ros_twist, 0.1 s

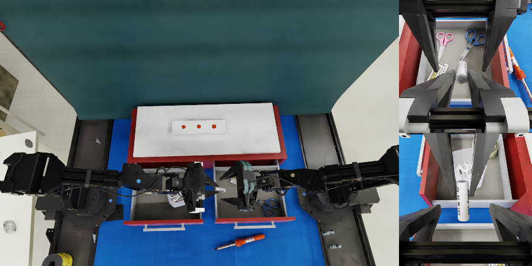R -1 -47 210, 0 82 -57, 100 0 0, 61. L -4 -23 222, 1 -86 -51, -100 0 -1, 13. Camera -158 30 1012, 41 0 -91, -2 -100 0

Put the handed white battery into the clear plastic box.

right_twist: {linear: {x: 0.006, y: -0.009, z: -0.015}, angular: {x: -0.05, y: -0.02, z: 0.01}}
right_gripper: {position: 0.061}
left_twist: {linear: {x: 0.000, y: 0.000, z: 0.000}, angular: {x: 0.00, y: 0.00, z: 0.00}}
left_gripper: {position: 0.006}
